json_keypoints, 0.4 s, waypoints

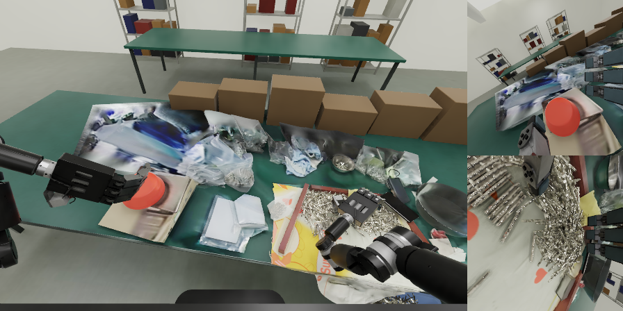R 554 -564 40, 5 -17 -98, 3 99 -16, 114, tips -112 -42 144, -162 -174 129, -137 -196 130, -110 -215 123. L 478 411 383, 89 30 -34, 31 -95 -2, 114, tips -112 41 144, -161 174 130, -136 197 129, -109 215 122. Base. Camera 42 0 896, 72 -1 -70, 0 -100 1
{"right": {"points": [547.6, -543.9, 158.4, 552.2, -629.9, 51.3, 555.9, -497.8, 29.2], "thumb": [-112.4, -41.7, 143.6], "index": [-162.3, -174.2, 128.7], "middle": [-136.7, -196.2, 130.4], "ring": [-109.6, -214.6, 122.7]}, "left": {"points": [371.2, 374.8, 423.8, 499.2, 347.4, 382.0, 457.2, 474.6, 384.7], "thumb": [-111.7, 41.3, 144.1], "index": [-161.1, 174.3, 129.5], "middle": [-136.1, 196.8, 129.2], "ring": [-108.7, 214.7, 121.6]}, "base": [0.0, 0.0, 0.000]}

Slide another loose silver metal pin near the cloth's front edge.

{"right": {"points": [542.0, -541.9, 152.1, 542.3, -628.3, 45.2, 552.7, -496.6, 22.8], "thumb": [-112.7, -41.9, 143.5], "index": [-162.3, -174.2, 128.9], "middle": [-136.6, -196.1, 130.4], "ring": [-109.1, -213.9, 123.0]}, "left": {"points": [371.3, 374.6, 424.0, 499.3, 347.3, 382.0, 457.1, 474.5, 384.7], "thumb": [-111.6, 41.3, 144.1], "index": [-160.4, 173.6, 129.9], "middle": [-136.0, 196.7, 129.2], "ring": [-108.6, 214.6, 121.7]}}
